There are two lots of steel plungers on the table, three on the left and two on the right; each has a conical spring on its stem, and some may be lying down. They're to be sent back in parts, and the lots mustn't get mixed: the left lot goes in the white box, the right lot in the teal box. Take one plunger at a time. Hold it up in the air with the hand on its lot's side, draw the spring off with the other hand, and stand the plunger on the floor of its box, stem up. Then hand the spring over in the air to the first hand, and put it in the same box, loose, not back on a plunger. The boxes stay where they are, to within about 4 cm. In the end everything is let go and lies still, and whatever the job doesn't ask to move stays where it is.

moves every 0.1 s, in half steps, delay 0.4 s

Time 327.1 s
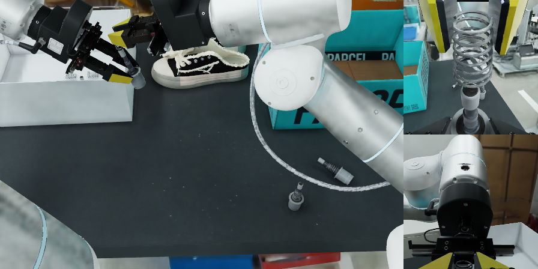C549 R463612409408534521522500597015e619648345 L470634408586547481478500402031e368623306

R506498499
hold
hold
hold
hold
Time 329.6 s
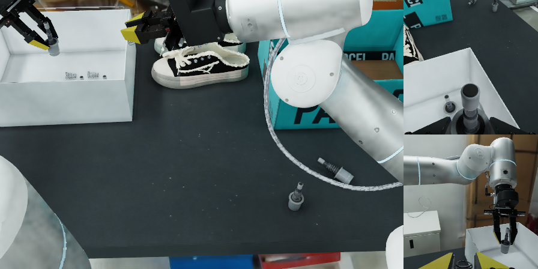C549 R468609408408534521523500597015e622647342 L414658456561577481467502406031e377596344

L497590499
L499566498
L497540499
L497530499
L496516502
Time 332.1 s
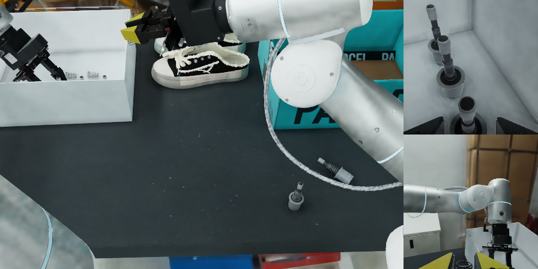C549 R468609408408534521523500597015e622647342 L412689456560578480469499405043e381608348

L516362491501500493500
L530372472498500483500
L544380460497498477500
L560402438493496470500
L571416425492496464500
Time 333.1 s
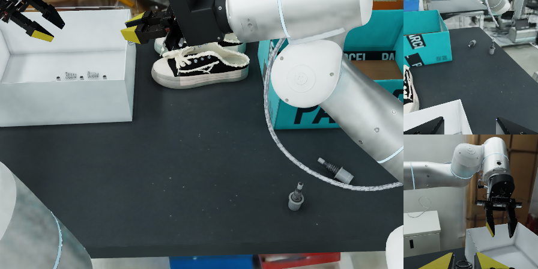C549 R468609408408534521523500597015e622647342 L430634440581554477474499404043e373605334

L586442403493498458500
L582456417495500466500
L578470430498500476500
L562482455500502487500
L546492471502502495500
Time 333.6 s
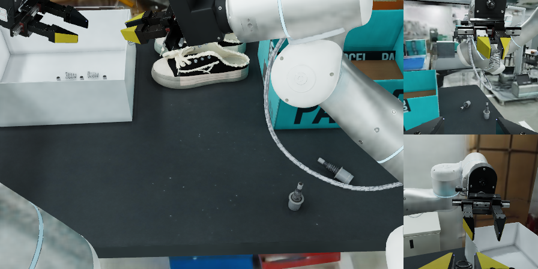C549 R468609408408534521523500597015e622647342 L450618419596518478478499402043e373629316

L523496488
L510498493
hold
hold
hold
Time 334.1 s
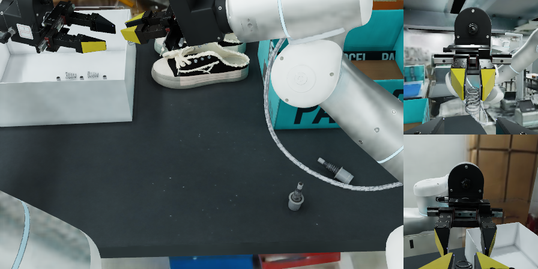C549 R468609408408534521523500597015e622647342 L463614410597507478478500402043e378642307

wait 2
L512502498500500500491
L522502495500500500491
L539502488500502500494
L547502486
L542502486
L533502489
L518500495
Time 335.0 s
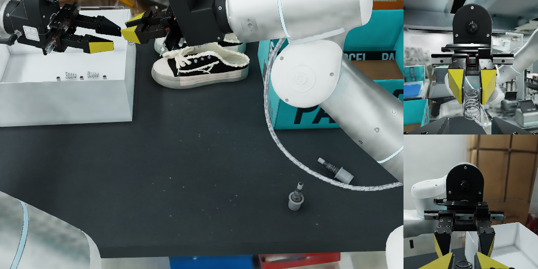C549 R468609408408534521523500597015e622647342 L467615409597507479479500402035e379644306

L507498496
hold
hold
L500498500500500500465
L500498500500500500465
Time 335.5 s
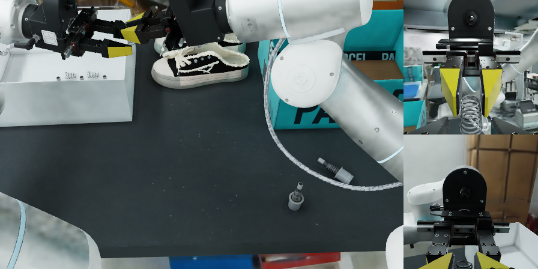C549 R468609408408534521523500597015e622647342 L473615407597507478478500402035e381646306

L500498500500500500480
L500500500500500500482
L500500500500500500482
L500500500500500500482
hold
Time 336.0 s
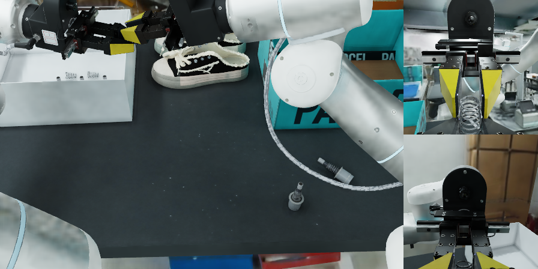C549 R468609408408534521523500597015e622647342 L473615407597507478478500402018e381646306

hold
hold
hold
R500500500500500500514
R501500502500500500510
R501500502500500500505
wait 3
L482498505
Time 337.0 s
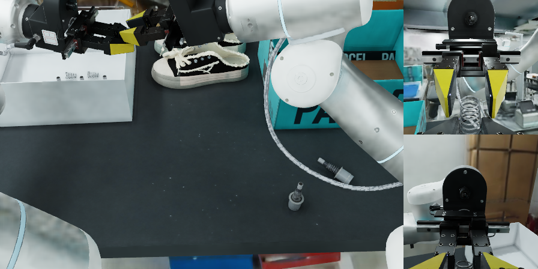C549 R468609408408534521523500597025e622647342 L473615407597507478478500402018e380645306

L465498510
L435506535500496509490
L415514553502492517490
L401524581507488530490
L398534596509488541490
L395534605508488544490
L395534605508486544490
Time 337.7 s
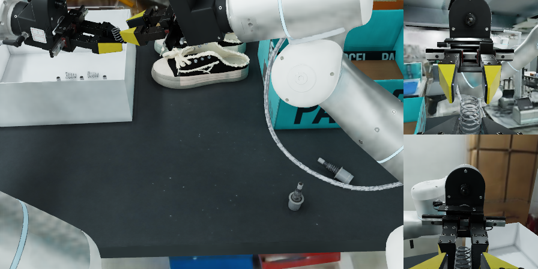C549 R468609408408534521523500597025e622647342 L464617411597513478478500402018e377639309

L395538605505486543490
L396536602503486544490
L399536603503486544490
L400534600503488544490
L400536600501488545490
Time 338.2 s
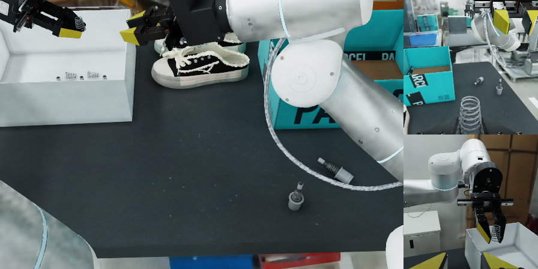C549 R468609408408534521523500597025e622647342 L439627434586550489487501401018e370616320

L400536602501488545490
L403542598500488546490
L404548595498486547490
L413570583498488551490
L424590573497492556490
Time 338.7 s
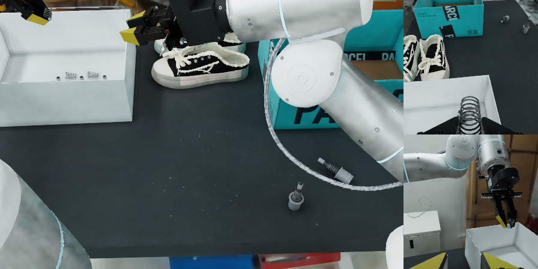C549 R468609408408534521523500597025e622647342 L414637458560580499497501400018e371595335

L450618546495496557490
L472632529494496556490
L491646505493500545490
L504646495494504535490
L506638490494504519490
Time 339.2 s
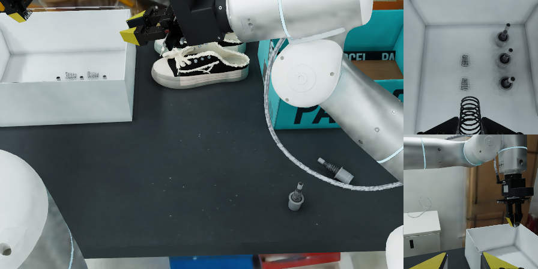C549 R468609408408534521523500597025e622647342 L393655478517599503507502400018e380583350

L504624491497502506490
L495592496
L489568492
L492544498
L497532499
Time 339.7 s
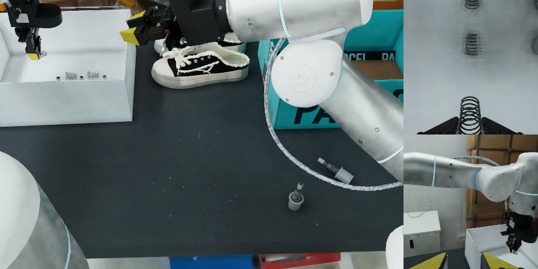C549 R468609408408534521523500597025e622647342 L393687480492600501505501400018e386589357

L496516500
L496506500
L496502500
hold
hold
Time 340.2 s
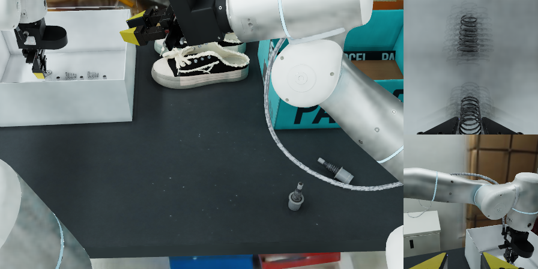C549 R468609408408534521523500597025e622647342 L392698479492600500506500400018e387596358

hold
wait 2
R500500500500500500525 L500500500500500500514
R500500500500500500525 L500500500500500500510
R500500500500500500515 L500500500500500500508
hold
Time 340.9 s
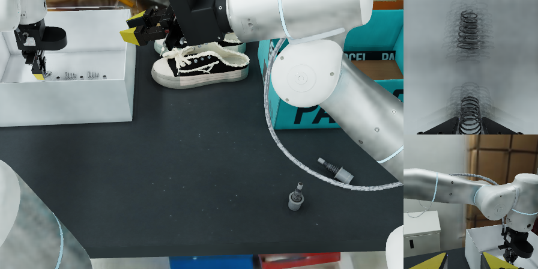C549 R468609408408534521523500597025e622647342 L391698479491600500506500400018e387596358

hold
hold
hold
R519512494500498496500 L500484500
R539524488499498494500 L500466500
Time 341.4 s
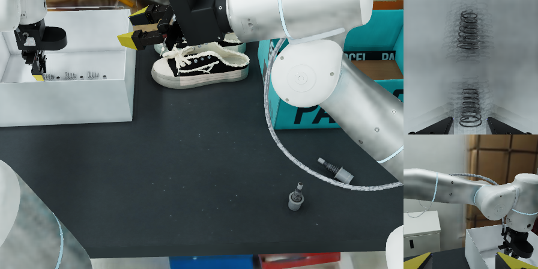C549 R468609408408534521523500597050e624647340 L391698479491600500506500400028e387595358

R558530485499498494500 L501432502
R565536481498496492500 L504408503
R585548477496496488500 L503382505
R601558472498496488500 L505368504
R612562471497498486500 L509360504
R615566469494498485500 L514358501503500496500
R615564469497496486500 L542370486503500489500
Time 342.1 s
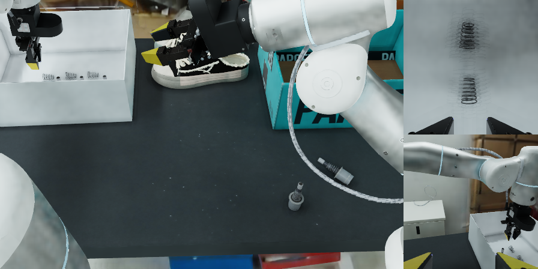C549 R482618404410541516518500598050e632644328 L391683478491600499506499400028e385587356

R616566471497496486500 L564382472504498482500
R616566471497498486500 L592418455503498476500
R616566471497498486500 L607444446505498472500
R615566469496498484500 L618466436504500470500
R615566472496498484500 L620474432503500469500
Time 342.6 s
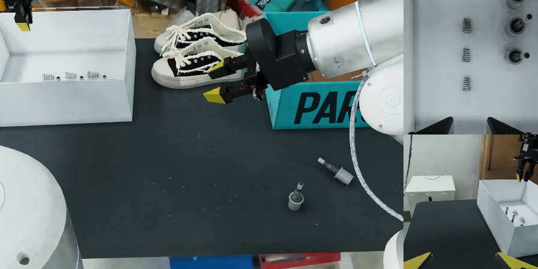C549 R509635396416553510512499599050e646637302 L398652475498600499508499400028e382574351

R616566471499496485500 L622474432503500469500
R617568473499498485500 L620476432504500470500
R618568475496498484500 L622474432506500469500
R617568473496498484500 L623476429505500468500
R613572473499498485500 L620476428505500468500
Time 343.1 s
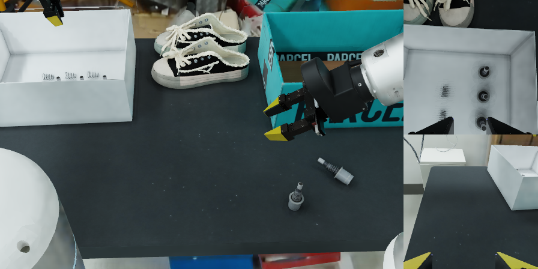C549 R537651388423564505505499600050e651627278 L426643461524597502512499401028e374580340

R607578471499498485500 L622478427504500470500
R563584477496500488500 L623480424504500470500
R523586483495500491500 L625480423506500469500
R487564489 L623482424503500469500
R476540493 L622482423503500469500
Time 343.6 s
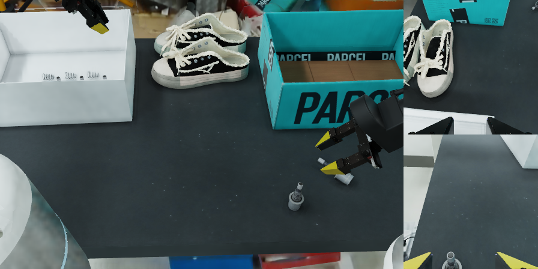C549 R564669381433574501500498600050e651619263 L455637447550586508516500401028e369596329

R483518498 L625482423506500469500
R490508499e505492504 L624484419506500469500
R496502500e506486503 L626484418504502470500
R495504496 L624484419504502470500
R496502497 L622482423504500470500
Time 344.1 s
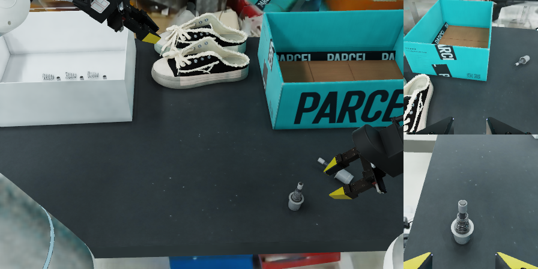C549 R566682378436576500500500600050e649620259 L485631432572568515520501402028e370617322

L619484422504500470500
L595488432504502478500
L574492444502502483500
L559492459501500486500
Re505484502 L558494460501500486500
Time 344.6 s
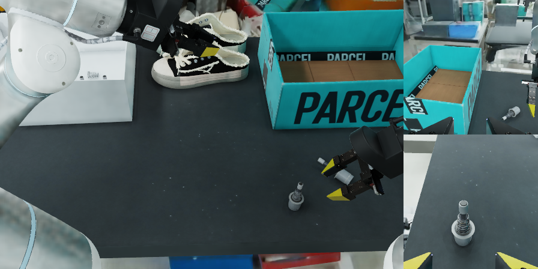C549 R566683379436576500500500600050e650619260 L514625417586546521523501403028e378637317

Re505484502 L535496472501502493500
L514500483
hold
hold
hold
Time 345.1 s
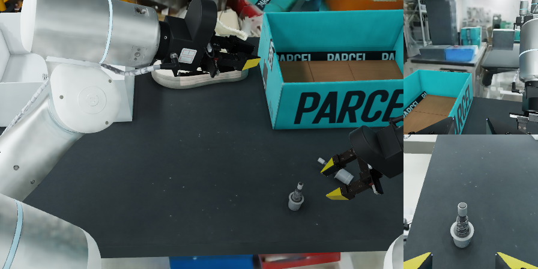C549 R565682379436576500500500600050e650618261 L529624407591534522523500403028e385649315

R489508501
R479514500
R460526497
R447536495
R444540494
R450540495
R464532497
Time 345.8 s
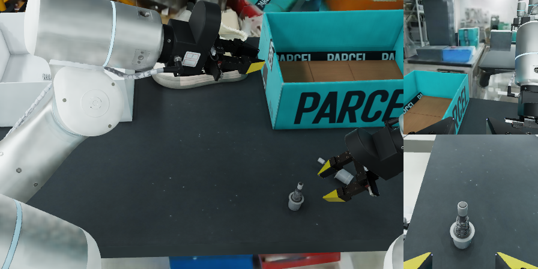C549 R562686379436577500501500600050e650620262 L529624407591535521523500403028e386649315

R476524497
R488512499
R496504500
hold
hold
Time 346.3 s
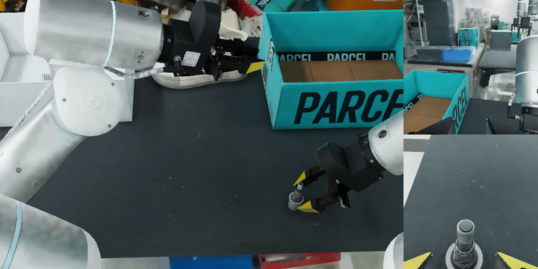C549 R552694378436577500500500600050e648627265 L528624407591535521523500403028e386649315

R500500500502500499460
R500500500502500499460
R499498498500500500464
R499498498500500500470
R499498498500500500470
